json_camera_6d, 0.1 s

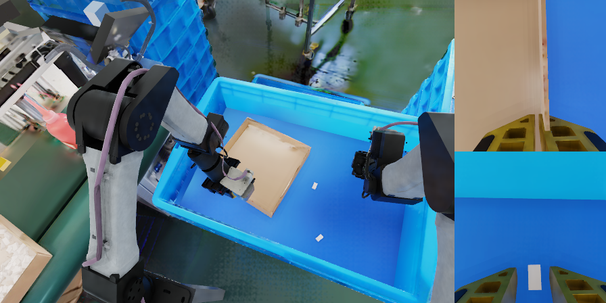R 388 27 740, 34 -17 93, 93 22 -30, 24. L 26 108 745, 51 62 60, -56 77 -31, 3. Camera 744, -16 -46 -87
{"right": {"position": [0.388, 0.027, 0.740], "rotation": [0.152, -0.960, -0.235, 0.929, 0.220, -0.296], "gripper": 0.024}, "left": {"position": [0.026, 0.108, 0.745], "rotation": [0.650, 0.179, -0.738, -0.563, 0.766, -0.310], "gripper": 0.003}}

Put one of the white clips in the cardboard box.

{"right": {"position": [0.389, 0.027, 0.744], "rotation": [0.151, -0.958, -0.245, 0.930, 0.221, -0.294], "gripper": 0.019}, "left": {"position": [0.026, 0.108, 0.745], "rotation": [0.650, 0.180, -0.738, -0.563, 0.767, -0.308], "gripper": 0.002}}
